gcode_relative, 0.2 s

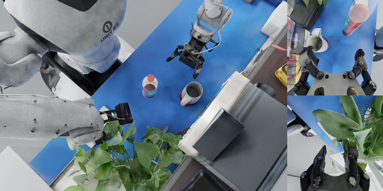R 269 -236 237, -1 1 -100, 85 -52 -1, 55. L 337 157 153, 11 -71 -70, -99 -14 -1, 119. Camera 432 -190 1050, -15 18 -97, 76 65 0

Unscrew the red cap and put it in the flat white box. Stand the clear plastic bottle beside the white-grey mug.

T1 G91 G1 X0.4 Y14.3 Z4.5 A-0.3 B0.1 C-1.6 S55.3
T2 G91 G1 X-6.1 Y-1.3 Z-1.4 A-2.0 B-0.4 C1.0 S120.2
